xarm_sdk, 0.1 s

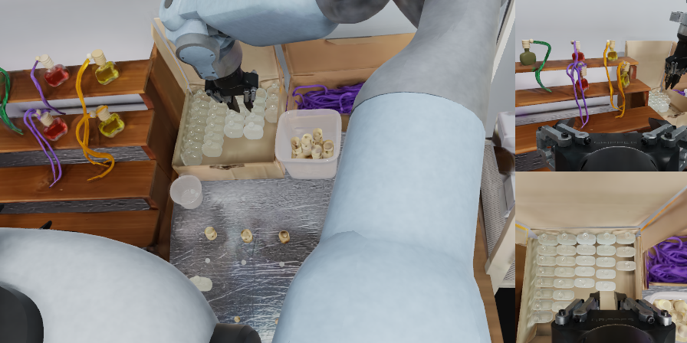R 568 11 111, 24 1 -97, 5 -100 0, 21. L 299 322 187, 92 -28 -26, -28 -96 3, 104. Camera -24 -208 840, 52 20 -83, 11 -98 -17
right.set_servo_cartesian([567.6, 10.8, 111.0, 179.9, -14.1, 2.7])
right.set_gripper_position(172)
left.set_servo_cartesian([299.4, 321.7, 187.1, 172.8, -74.6, -9.1])
left.set_gripper_position(850)

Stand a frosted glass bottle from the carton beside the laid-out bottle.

right.set_servo_cartesian([569.4, 10.4, 86.9, 180.0, -13.9, 2.6])
right.set_gripper_position(164)
